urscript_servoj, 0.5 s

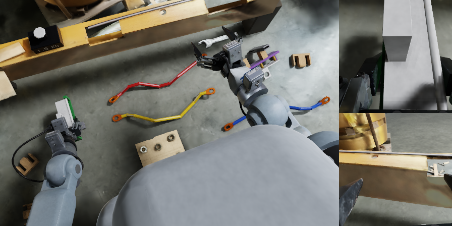R joints -102 71 30 128 16 -12 3, 417 -212 375, 95 14 -28, 14 -99 -1, 101. L joints 84 -51 -12 -96 -46 18 -19, 391 314 89, 65 0 -76, 0 -100 0, 54. Camera 101 23 1206, 16 -6 -98, -35 -94 0
servoj([-1.7731, 1.2305, 0.5260, 2.2332, 0.2799, -0.2118, 0.0490]) # right
rq_move(0) # right
servoj([1.4717, -0.8853, -0.2056, -1.6702, -0.8020, 0.3220, -0.3397]) # left
rq_move(119) # left

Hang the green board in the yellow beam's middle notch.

servoj([1.5290, -0.7563, -0.1194, -1.5878, -0.5929, -0.0050, -0.0836]) # left
rq_move(223) # left
